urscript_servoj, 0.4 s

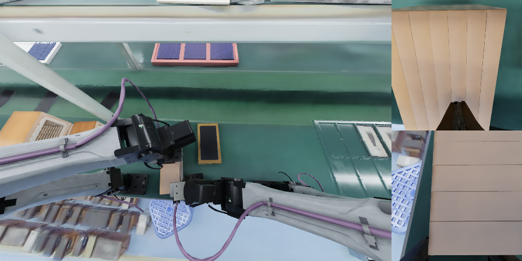R joints 89 96 41 6 -6 -7, -9 65 61, -9 65 -75, 99 14 -1, 40. L joints -63 84 60 -67 0 -69, 109 118 125, -1 0 -100, 12 -99 0, 0. Camera 57 9 568, 35 4 -94, 5 -100 -2
servoj([1.5476, 1.6756, 0.7114, 0.1089, -0.1086, -0.1187]) # right
rq_move(141) # right
servoj([-1.0964, 1.4660, 1.0518, -1.1647, 0.0049, -1.2127]) # left
rq_move(255) # left

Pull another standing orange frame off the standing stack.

servoj([1.5494, 1.6758, 0.7148, 0.1096, -0.0983, -0.1107]) # right
rq_move(157) # right
servoj([-1.0991, 1.4685, 1.0518, -1.1647, 0.0049, -1.2211]) # left
